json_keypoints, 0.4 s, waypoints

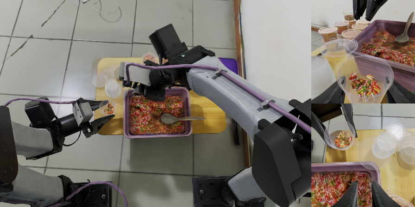R 291 38 130, 1 65 -76, 100 -3 -2, 15. L 250 131 75, 40 -90 -16, -91 -40 0, 44. Camera 60 1 727, 30 -3 -95, -4 -100 2
{"right": {"points": [290.6, -40.3, 221.0, 273.8, 38.3, 130.1, 308.9, 37.1, 129.4]}, "left": {"points": [202.5, 239.3, 94.6, 220.9, 117.9, 75.6, 279.7, 143.8, 75.3]}}

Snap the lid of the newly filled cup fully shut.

{"right": {"points": [329.3, -71.9, 188.4, 299.2, 25.7, 123.1, 334.0, 29.6, 122.2]}, "left": {"points": [207.2, 238.0, 116.2, 225.9, 116.8, 97.6, 283.4, 142.0, 97.1]}}
